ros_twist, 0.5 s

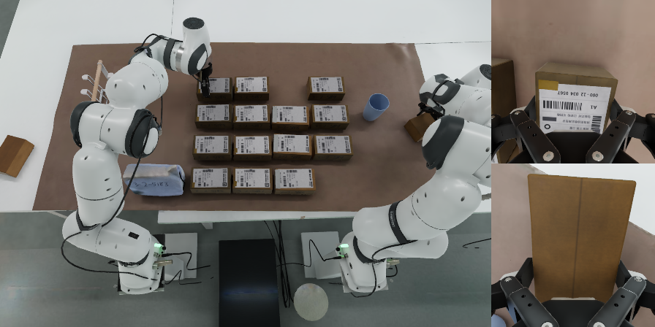R 460 -705 34, 5 3 -100, -88 -46 -6, 88. L 645 181 33, -2 -1 -100, 100 8 -2, 86. Camera -140 10 1135, 37 1 -93, -1 -100 -1

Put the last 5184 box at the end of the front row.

right_twist: {linear: {x: 0.000, y: -0.001, z: 0.000}, angular: {x: 0.00, y: 0.00, z: 0.00}}
right_gripper: {position: 0.088}
left_twist: {linear: {x: 0.003, y: 0.000, z: 0.004}, angular: {x: 0.00, y: -0.01, z: 0.00}}
left_gripper: {position: 0.047}
